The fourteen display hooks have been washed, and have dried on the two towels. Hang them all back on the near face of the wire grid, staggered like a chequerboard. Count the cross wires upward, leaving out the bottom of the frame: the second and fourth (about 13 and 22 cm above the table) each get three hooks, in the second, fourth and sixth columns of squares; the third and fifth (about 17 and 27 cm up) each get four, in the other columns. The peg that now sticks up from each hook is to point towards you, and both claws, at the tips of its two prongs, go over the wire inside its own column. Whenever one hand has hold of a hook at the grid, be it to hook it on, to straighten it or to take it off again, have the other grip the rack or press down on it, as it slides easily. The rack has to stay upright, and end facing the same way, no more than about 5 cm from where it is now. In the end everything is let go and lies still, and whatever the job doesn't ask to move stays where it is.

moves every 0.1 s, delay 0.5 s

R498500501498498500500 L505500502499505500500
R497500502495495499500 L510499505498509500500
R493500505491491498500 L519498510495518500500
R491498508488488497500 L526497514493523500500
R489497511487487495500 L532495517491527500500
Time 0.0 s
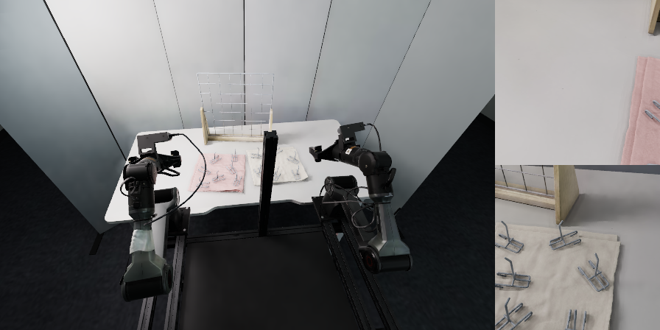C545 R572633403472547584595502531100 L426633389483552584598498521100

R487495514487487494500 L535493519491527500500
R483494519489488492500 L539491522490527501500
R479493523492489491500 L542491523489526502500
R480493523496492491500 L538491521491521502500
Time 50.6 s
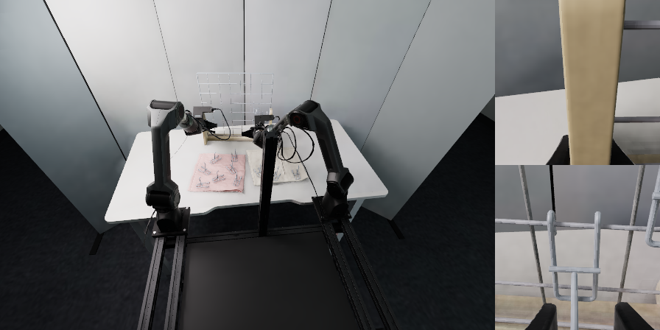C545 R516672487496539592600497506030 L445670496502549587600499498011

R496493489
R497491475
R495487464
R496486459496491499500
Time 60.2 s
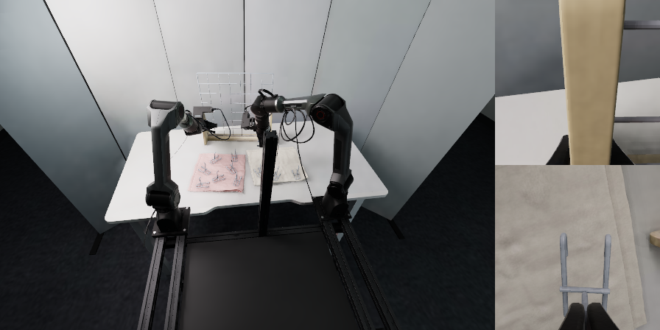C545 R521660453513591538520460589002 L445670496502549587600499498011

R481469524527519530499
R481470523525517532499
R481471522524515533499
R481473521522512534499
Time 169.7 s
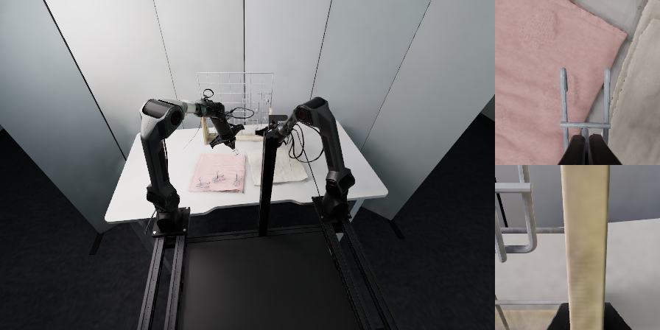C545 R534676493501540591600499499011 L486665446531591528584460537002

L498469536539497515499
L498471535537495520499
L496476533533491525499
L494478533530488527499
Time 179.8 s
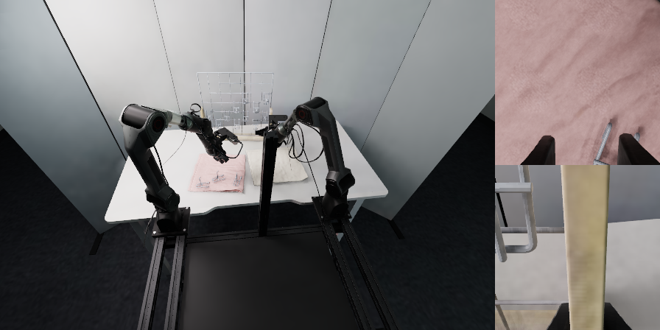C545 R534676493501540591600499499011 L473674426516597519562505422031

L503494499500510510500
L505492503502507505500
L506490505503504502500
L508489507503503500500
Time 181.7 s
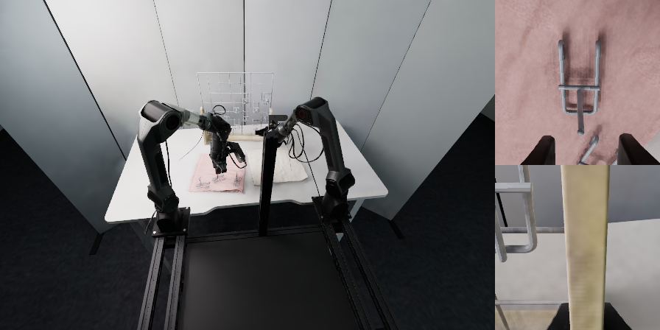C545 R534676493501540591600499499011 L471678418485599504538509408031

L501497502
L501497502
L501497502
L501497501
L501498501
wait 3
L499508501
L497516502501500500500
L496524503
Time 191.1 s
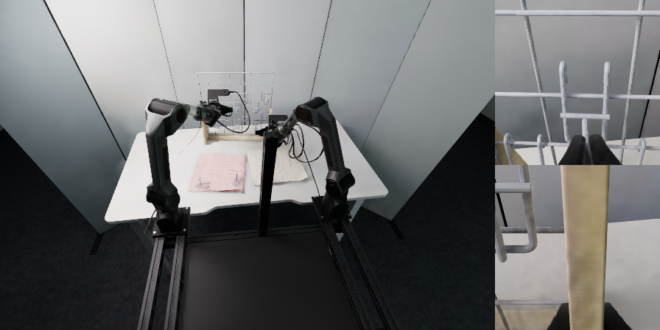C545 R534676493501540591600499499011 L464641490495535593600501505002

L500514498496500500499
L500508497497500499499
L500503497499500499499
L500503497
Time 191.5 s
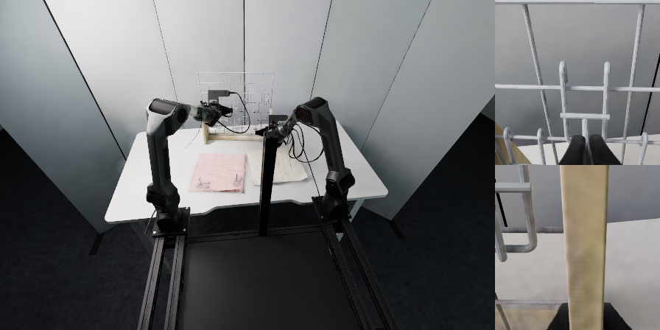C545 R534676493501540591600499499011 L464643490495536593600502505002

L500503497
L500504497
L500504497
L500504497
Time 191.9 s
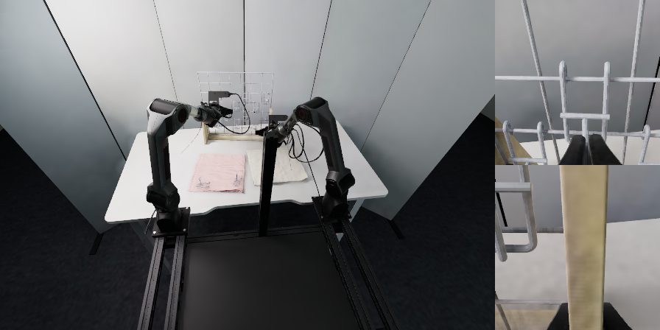C545 R534676493501540591600499499011 L464644490495537593600503505002

L500504497
L500504497
L500503497
L500502497
L500502498
L500501498
L500501498
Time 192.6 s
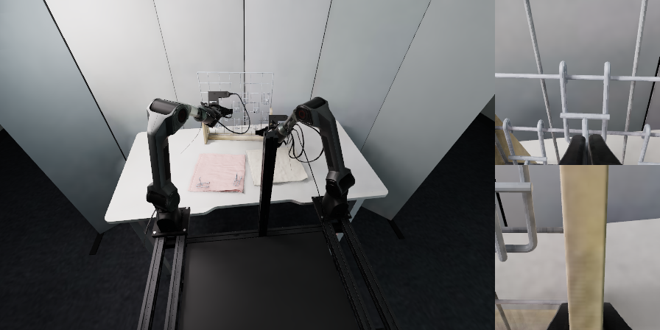C545 R534676493501540591600499499011 L464644490495537593600502505002

L500501498
L500501498
L500501498
L500501498
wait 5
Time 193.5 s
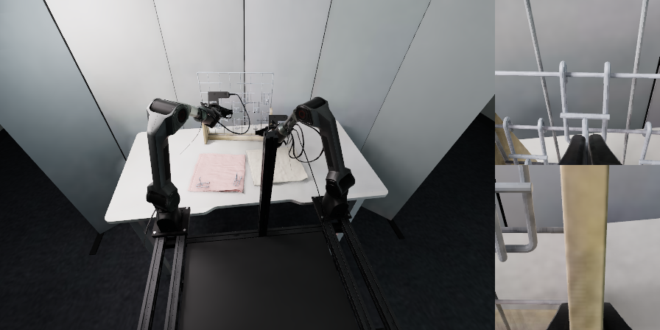C545 R534676493501540591600499499011 L464644490495538593600502505002

L501501500499500500529
L501501500499500500529
L501500500499500500520
L501498501
L501498501
L501497502
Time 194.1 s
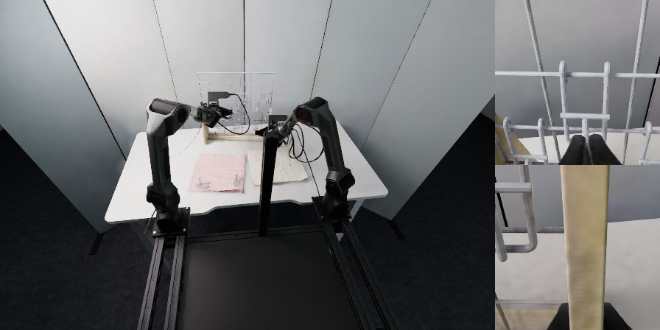C545 R534676493501540591600499499011 L464645489495538592600502505010

L501497502
L501495495
L501494487
L500492475
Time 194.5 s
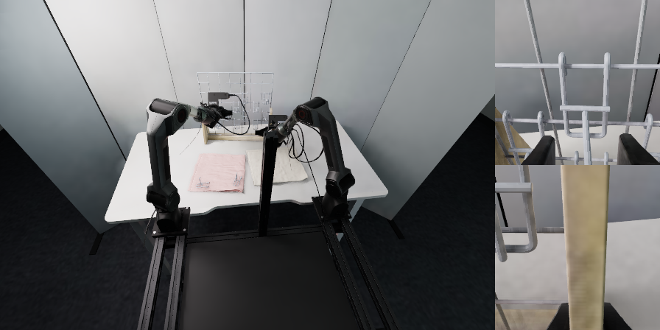C545 R534676493501540591600499499011 L464645489494539592600503505030

L501490466501500498500
L509497456497506491500
L514505450492511484500
L523516448484516479500
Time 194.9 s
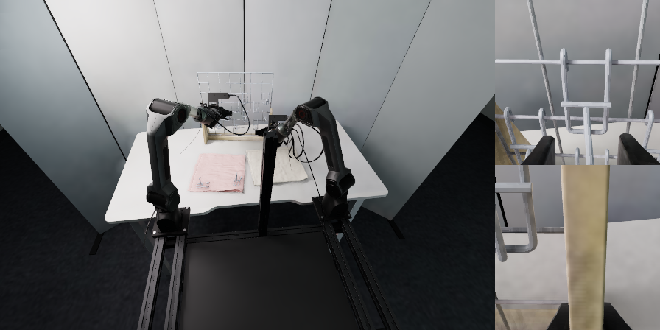C545 R534676493501540591600499499011 L463646487494540591600503505030

L530522449478518477500
L530526450472517479500
L530528450469515482500
L529528449466513489500
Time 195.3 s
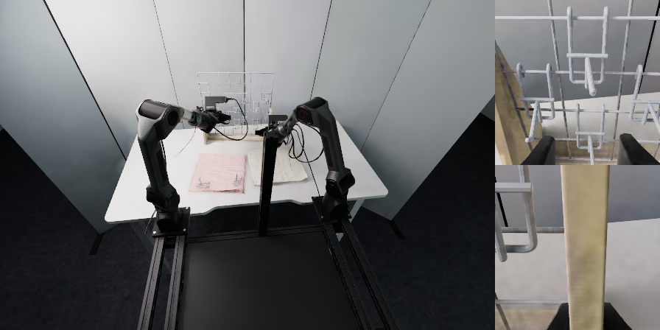C545 R534676493501540591600499499011 L464646473502544590600495500030

L528528448464511495500
L525527450463510504500
L524525453464509509500
L523526455466509516500
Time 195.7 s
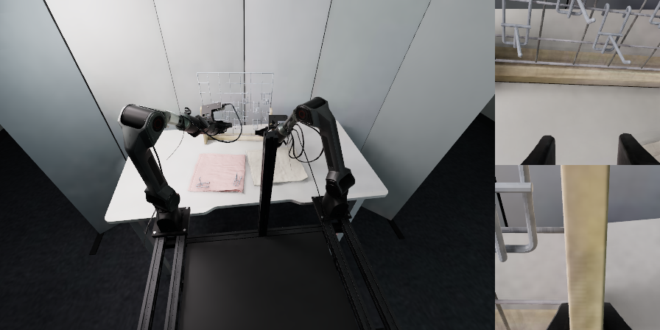C545 R534676493501540591600499499011 L473655456531564571594469487030

L522527455468509521500
L518523461474508524500
L516520466480508526500
L512516474486506524500
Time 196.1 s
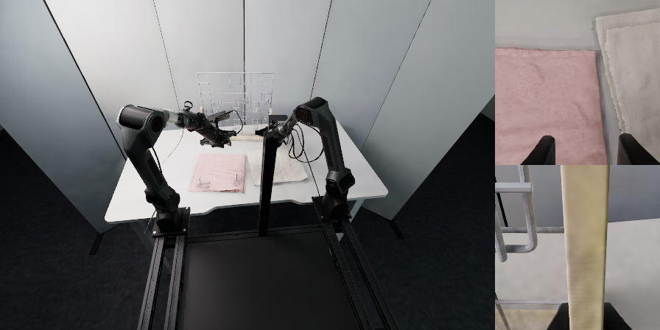C545 R534676493501540591600499499011 L481664438538586535592462492030

L511513479491506521500
L508510486495504517500
L507507490497504513500
L505504496499502508500
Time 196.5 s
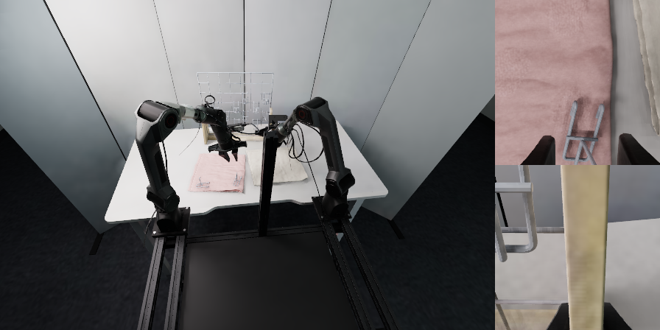C545 R534676493501540591600499499011 L488672424517599501598484492030

L504502499500502504500
L503500502
L504500502
L504500502
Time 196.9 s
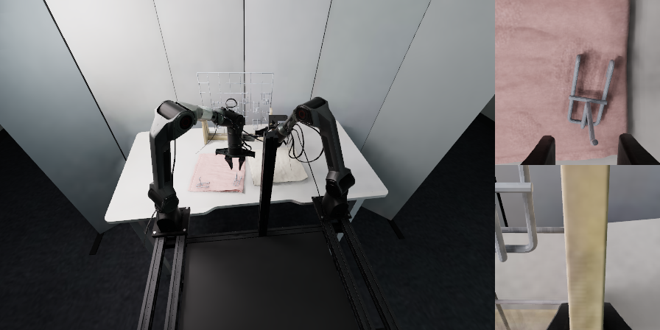C545 R534676493501540591600499499011 L490676418496600493599503487030

L504500503
L504500503
L504500503
L504500503
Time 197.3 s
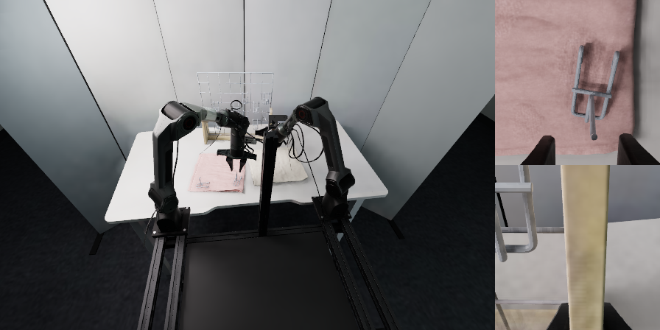C545 R534676493501540591600499499011 L490677417493599492599506487030

L504500502
L503500501
L502500501
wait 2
L501510497500501499500
L500520493500501498500
L500527493
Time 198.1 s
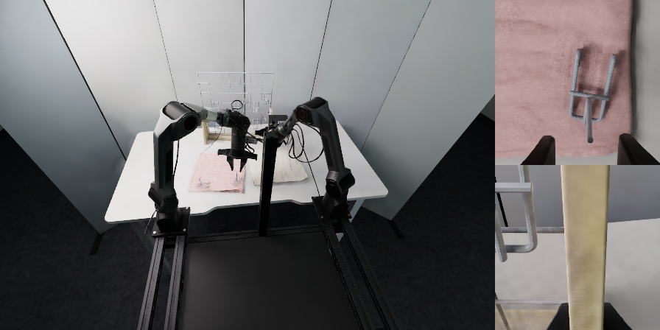C545 R534676493501540591600499499011 L491677417493599492599506486030

L501529495
L502525497
L502520498
L503512499
L503505499
L502502499501501498470
L502502499501501498470
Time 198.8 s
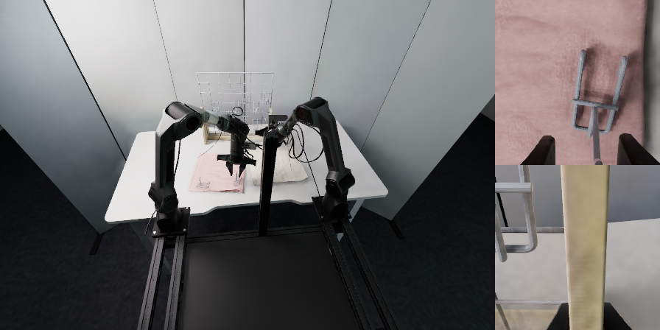C545 R534676493501540591600499499011 L490685416492599492599507485030

L502502499500501498484
L502501499
L502501499
L502501499
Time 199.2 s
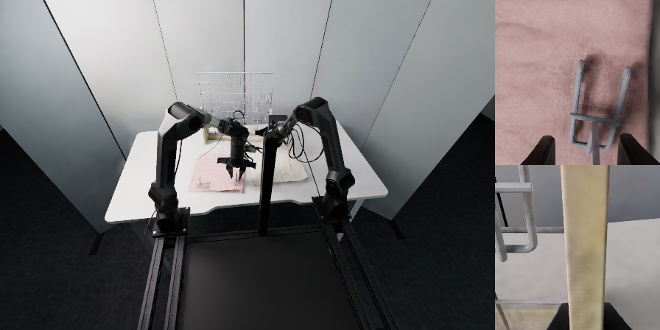C545 R534676493501540591600499499011 L490687416492599492599506485017

L502490499
L503479499
L502480499
L503485500
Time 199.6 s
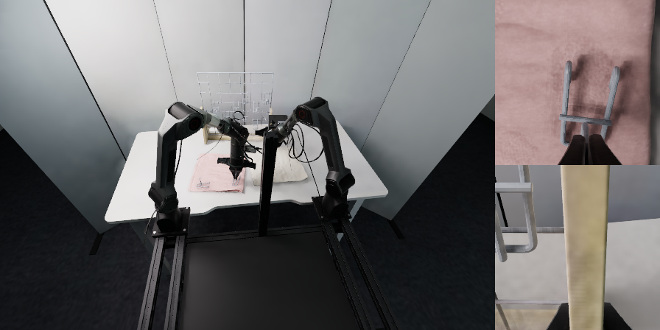C545 R534676493501540591600499499011 L490687415493599492599506484002

L503492500
L503495500
L503495500
L503495499
L503495500
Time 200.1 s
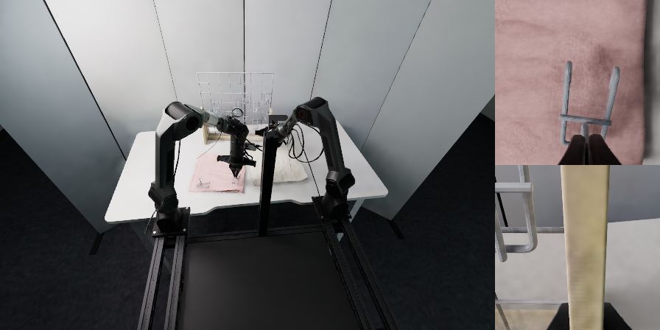C545 R534676493501540591600499499011 L490683416493600493599506484002

L503495500
L503495500
L503495499
L503495499
L502496500
L502496500
L502497500
L502497500
L502496500
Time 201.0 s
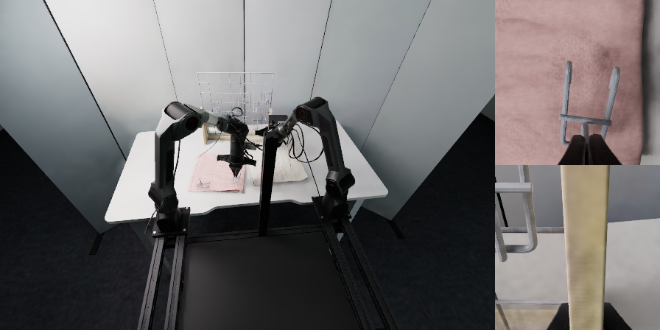C545 R534676493501540591600499499011 L490683416493600493599505484002

L502496500
L502497500
L502497500
L502497500
L502496500
L502489500
L502483501501499500499
L499472508506499500499
L497465514511498501499
L492461530522497501499
L489459544532495502499
L487459553537494500499
L487460558539494499499
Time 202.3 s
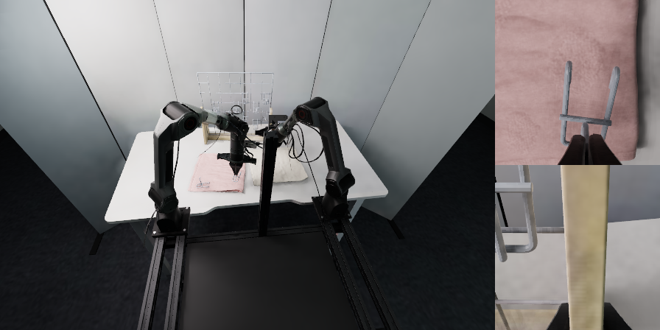C545 R534676493501540591600499499011 L491679416494600494599505485002

L487461558537494497499
L488461558536495496499
L488460557534495495499
L488459557532496494499
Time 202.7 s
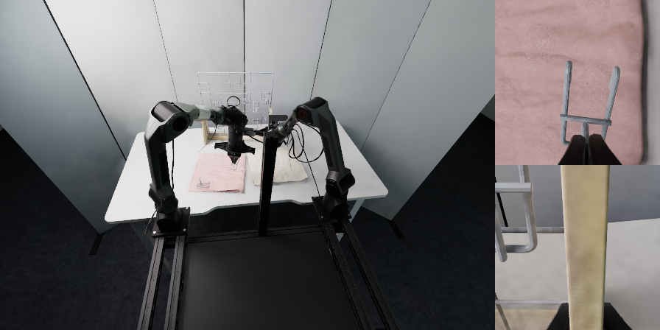C545 R534676493501540591600499499011 L487665427492597521599510491002

L487459557531497493499
L487458557529498493499
L488458556527499492499
L489458555526500492499
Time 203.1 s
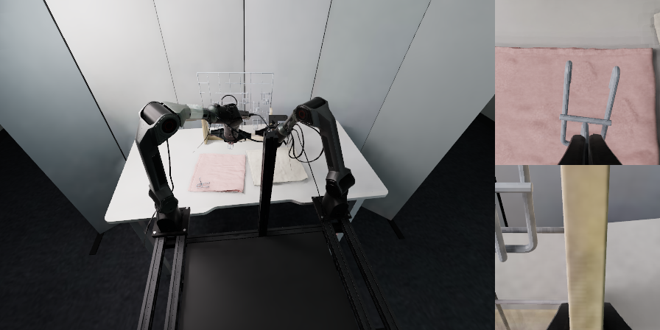C545 R534676493501540591600499499011 L483653444492582557600509501002

L492463551522501493499
L495468548519502494499
L498477542513503496499
L499484537509503498499
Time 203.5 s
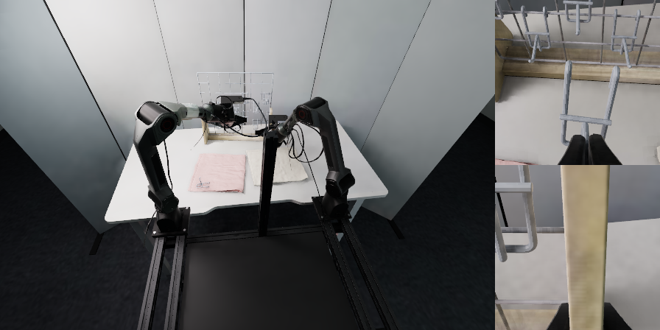C545 R534676493501540591600499499011 L478641463494561579600500508002

L501492529505503499499
L502497524502502500499
L502500515
L502501508
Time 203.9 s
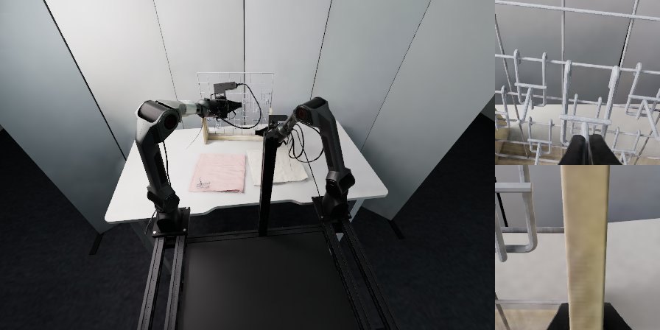C545 R534676493501540591600499499011 L475630478497542591599491507002

L502502504
L502502503
L502502503
L501502503
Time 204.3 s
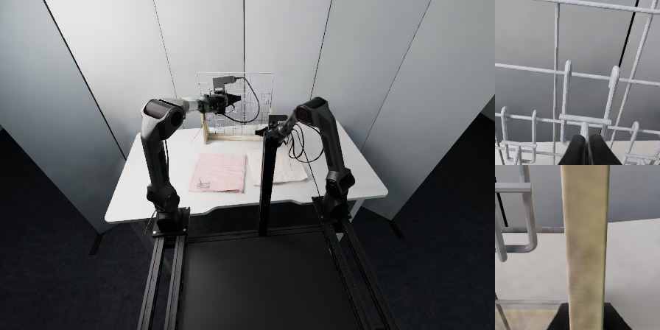C545 R534676493501540591600499499011 L475627486499538592599489505002

L501502502
L501501502
L501501502
L501501502
hold
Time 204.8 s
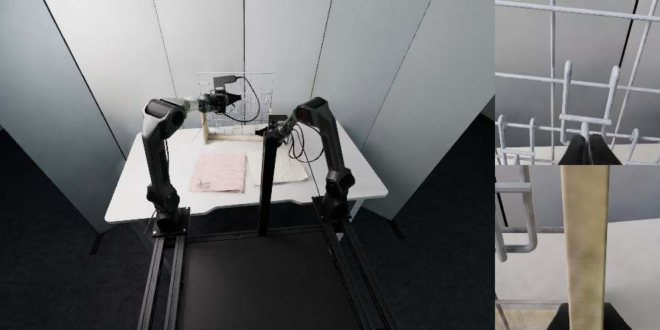C545 R534676493501540591600499499011 L476627486500538592599490505002

hold
hold
hold
hold
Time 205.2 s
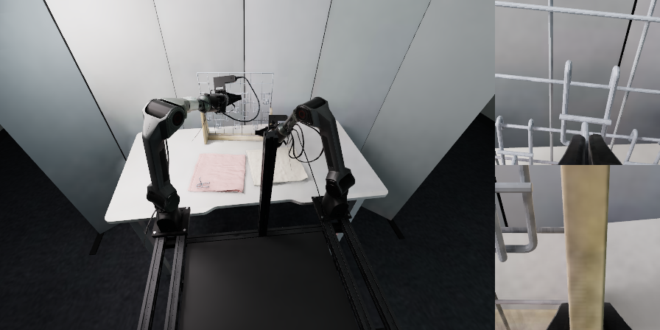C545 R534676493501540591600499499011 L476627487500538592599490504002

hold
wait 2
L500503504500499499499
L501506508500498498499
L501506509
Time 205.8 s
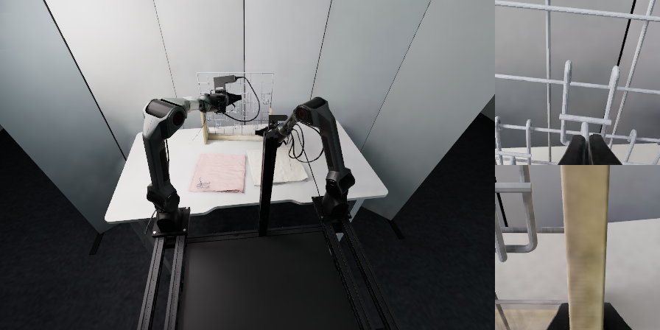C545 R534676493501540591600499499011 L476628487500538592599490504002

L500505509
L499502507
L499500505
L500500505500499501499
L501502506
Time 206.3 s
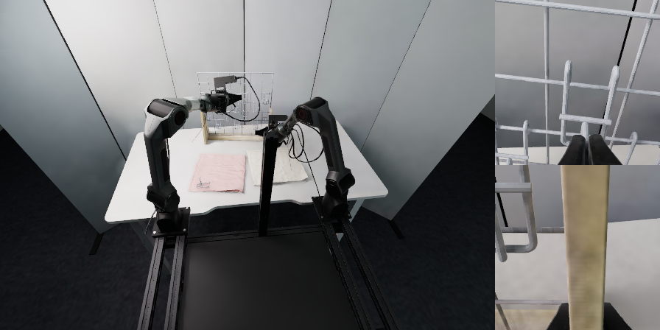C545 R534676493501540591600499499011 L476630489500539592599488505002

L500506504
L499510501498499502499
L498514500497499502499
L498516499497500503499
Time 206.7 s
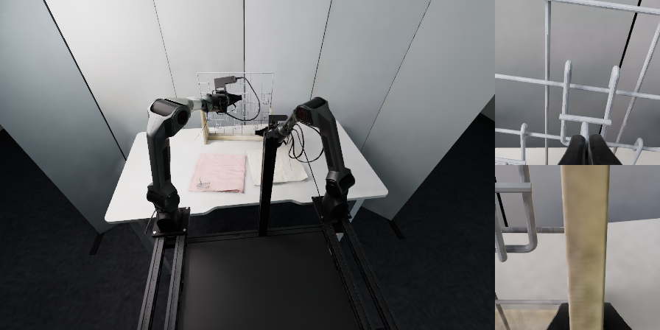C545 R534676493501540591600499499011 L476630491499539592599488506002

L498518498497500503499
L498516498497500502499
L498510498
L498503497499500501499
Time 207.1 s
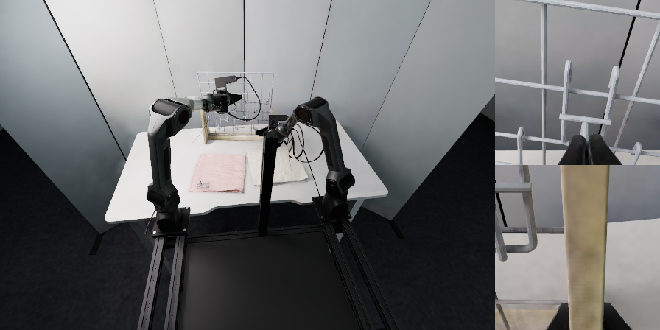C545 R534676493501540591600499499011 L477631491499539592599488506002

L498503497
L498504498
L498504498
L498504497
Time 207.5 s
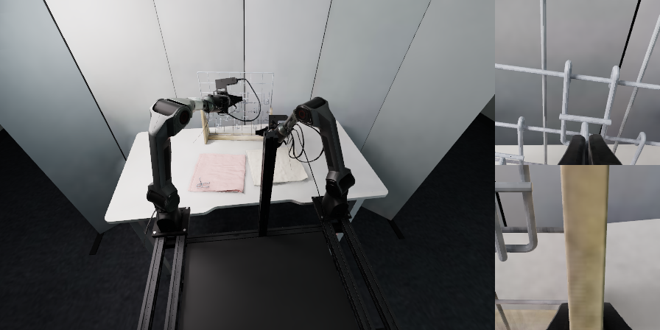C545 R534676493501540591600499499011 L477633491499540591599489506002

L498504498
L498504498
L498504497
L498504497
L498504498
L498504498
L498504497
L498504498
L498504498
L498504498499500501529
L498504498499499501529
L498504497499499501519
L499504497
L499504498
L498504498
L497504498
L497502490
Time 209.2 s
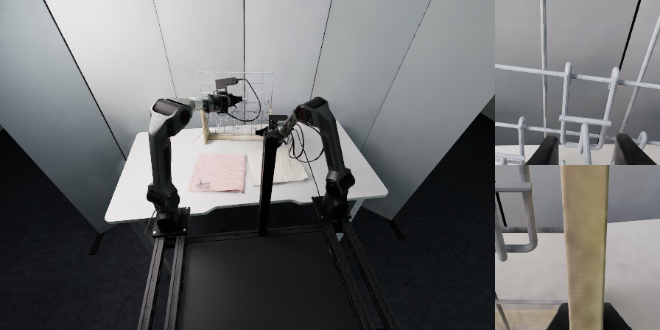C545 R534676493501540591600499499011 L476633491499541591599489506030

L498501483
L496498469
L497492459
L493496448497502509500
L489502443494505518500
L484513445488509527500
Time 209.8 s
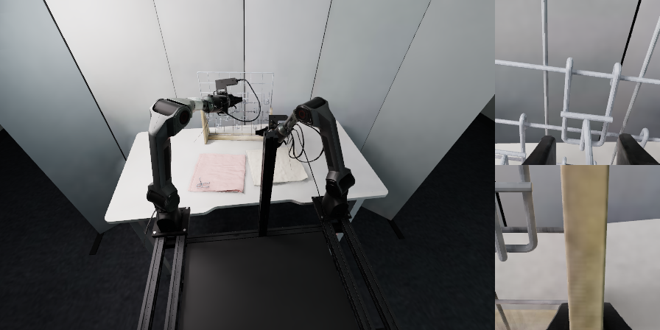C545 R534676493501540591600499499011 L476634490498542591599490506030

L481521449484511532500
L480525452482513534500
L480527453480515534500
L480527453479518532500
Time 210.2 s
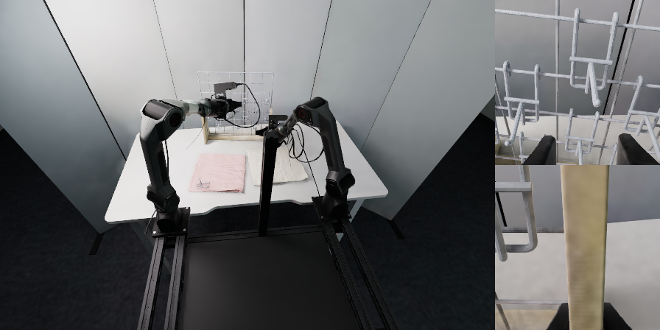C545 R534676493501540591600499499011 L475633475498545590600497503030

L480528452478519530500
L480528451477522528500
L481528451475523527500
L481529451474525524500
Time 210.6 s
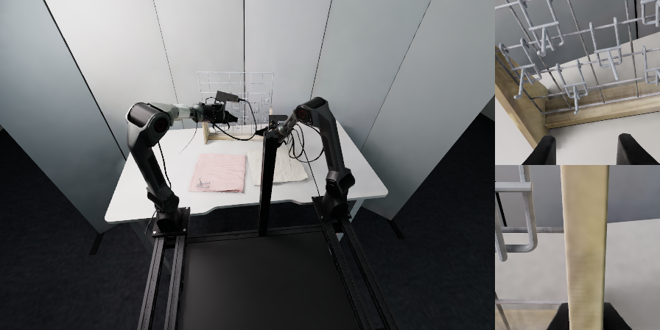C545 R534676493501540591600499499011 L470640461493559581594531486030

L480529451474526522500
L480530450473527519500
L479530449472528517500
L479530448471528513500
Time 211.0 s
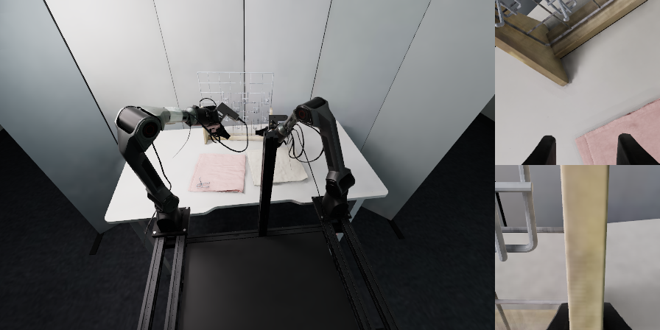C545 R534676493501540591600499499011 L465648447490574566574550455030

L479530447470529510500
L481530449471526505500
L482529452473524502500
L487529460478518499500
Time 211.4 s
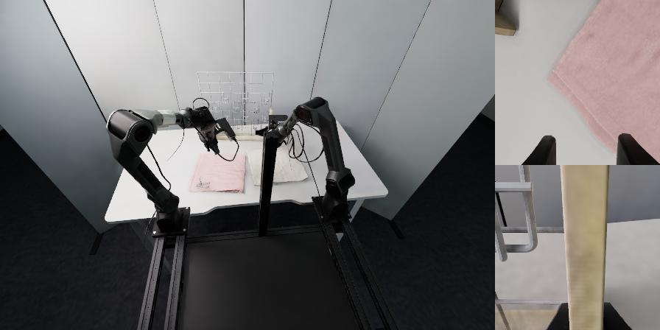C545 R534676493501540591600499499011 L461657432490588546543546422030

L490529466482515497500
L494527476488509498500
L496525484492505499500
L499517491496501500500
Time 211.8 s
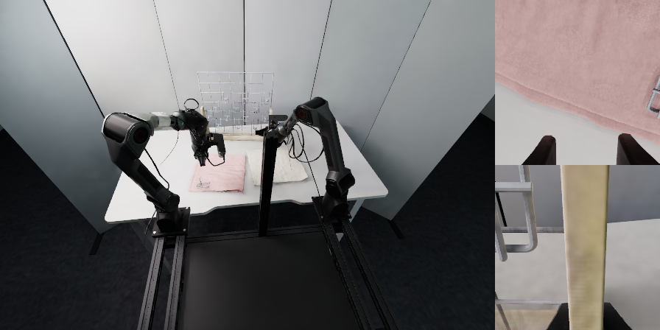C545 R534676493501540591600499499011 L455666418493598520514521403030

L499510494
L499506494
L499505494
L499505494
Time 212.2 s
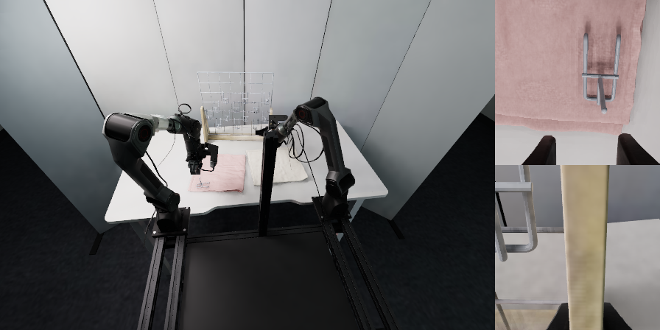C545 R534676493501540591600499499011 L452673410497600506502506400030

L499505494
L499505494
L499505494
L499504494
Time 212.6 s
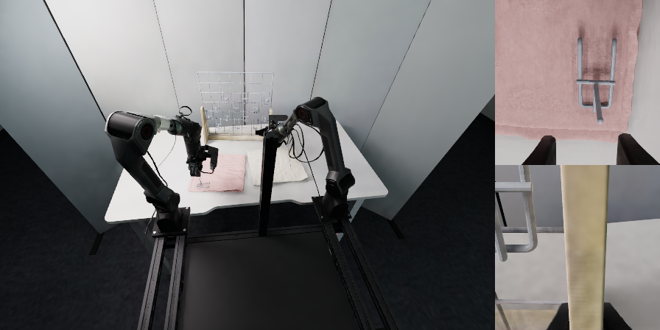C545 R534676493501540591600499499011 L452675410497600506501506400030

L499503496
L500501498
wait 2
L500511499500500499500
L501521499
L501528500501501499500
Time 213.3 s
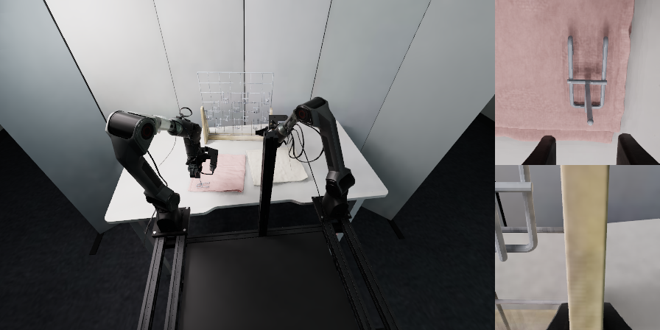C545 R534676493501540591600499499011 L452676409496600505502505400030

L501528501
L501519502502501499500
L501514502
L500513502
L499508501
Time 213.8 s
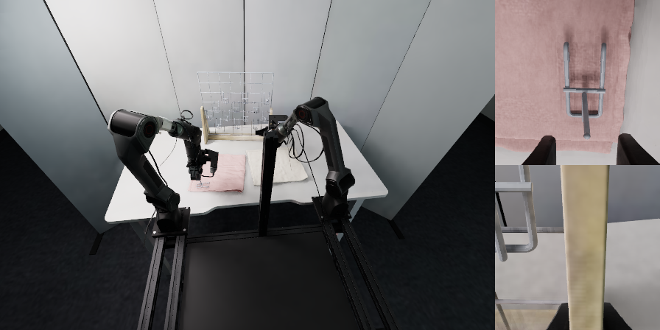C545 R534676493501540591600499499011 L452681409497600504502504400030

L499503500
L498500500500501500471
L498500500500501500471
L498500500500501501485
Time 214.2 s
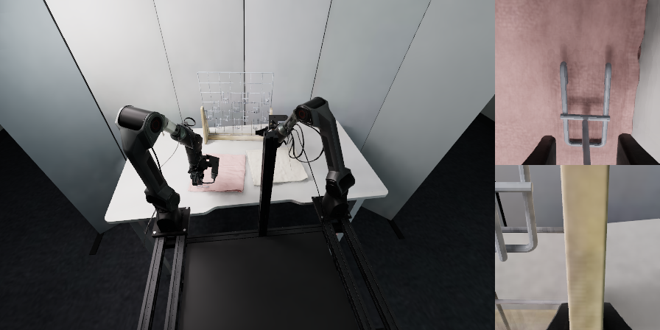C545 R534676493501540591600499499011 L453687409499600505502505400030

hold
hold
hold
L499488499
